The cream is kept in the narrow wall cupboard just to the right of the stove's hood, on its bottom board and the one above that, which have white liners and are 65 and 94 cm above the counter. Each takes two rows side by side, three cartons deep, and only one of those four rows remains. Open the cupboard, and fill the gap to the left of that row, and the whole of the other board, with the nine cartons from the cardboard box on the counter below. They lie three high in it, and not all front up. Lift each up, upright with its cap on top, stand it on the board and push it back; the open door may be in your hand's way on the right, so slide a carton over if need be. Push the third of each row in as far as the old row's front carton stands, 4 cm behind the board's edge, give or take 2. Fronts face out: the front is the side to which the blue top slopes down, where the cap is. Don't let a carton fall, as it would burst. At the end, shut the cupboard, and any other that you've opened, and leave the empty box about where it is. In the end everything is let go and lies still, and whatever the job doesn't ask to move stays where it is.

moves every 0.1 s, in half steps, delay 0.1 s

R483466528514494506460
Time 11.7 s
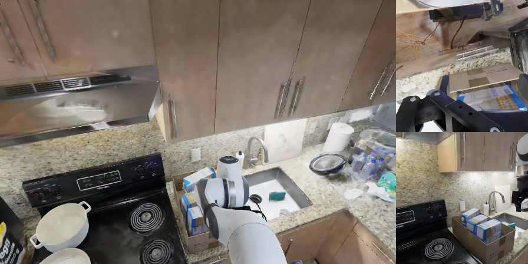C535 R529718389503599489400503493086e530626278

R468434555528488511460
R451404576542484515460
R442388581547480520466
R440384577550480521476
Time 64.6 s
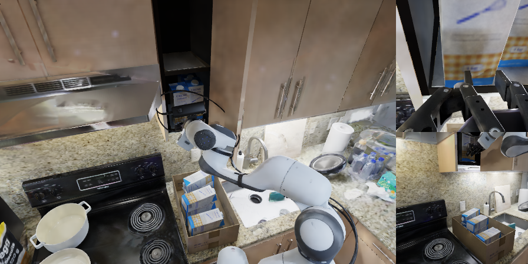C535 R484639474475537590596497528026e581636337

R466476549503492510500
R461474563504494507500
R459472570504494507500
R463472562504496505500
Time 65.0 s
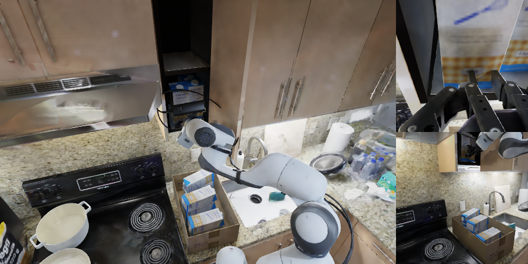C535 R482639479473537589596499530026e579636341

R467472559504496505500
R469472554505496503500
R470474550505496505500
R471474545505496505500
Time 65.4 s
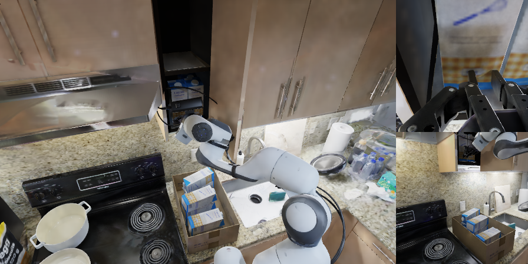C535 R480639486473537589596499529026e575634345

R475474536504496505500
R474474534504496505500
R476476532504494505500
R474476534504494505500
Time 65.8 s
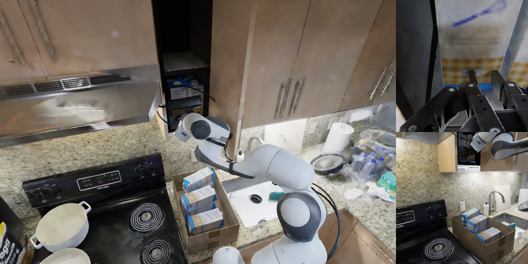C535 R479639489473536589596499529026e573634348

R474476534503494503500
R474478532503494503500
R476478525503494503500
R477478521503494503500
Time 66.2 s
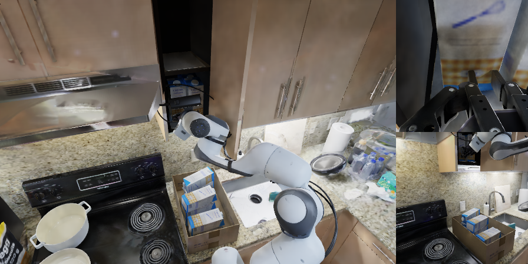C535 R479638491473536589596500529026e572634350

R480478516503494503500
R479478514503494503500
R479478514503494503500
R479478514503494503500
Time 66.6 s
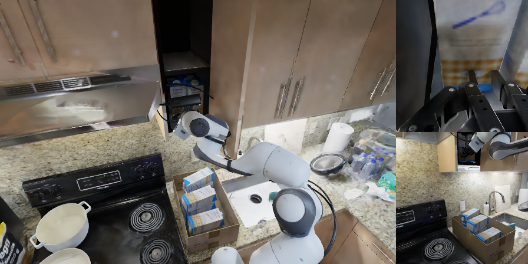C535 R479638492473536589596500529026e571634351

R480480512503494503500
R483484507
R490488503
R495492497
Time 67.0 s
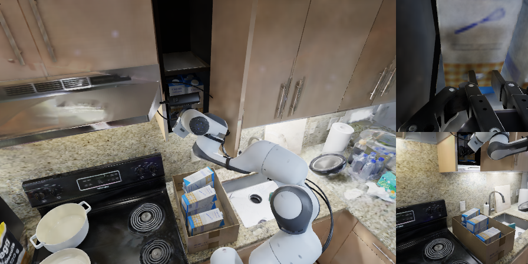C535 R476636494471534589595500531026e570634353

R499496496
hold
hold
R501502498
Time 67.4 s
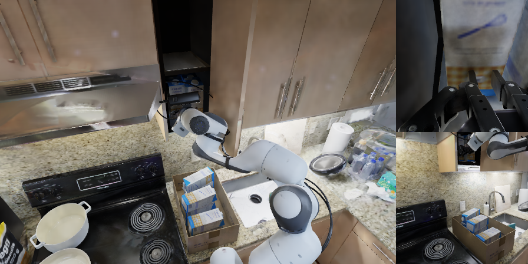C535 R476635494470534589595500532026e570634353

R501504498
R501504498
R501504498
R501504498
R501504498
R501504498
R501504498
R501504498
R501504498
R501504498
R501504498
R503502497
R503502497
R504500499
R504500499
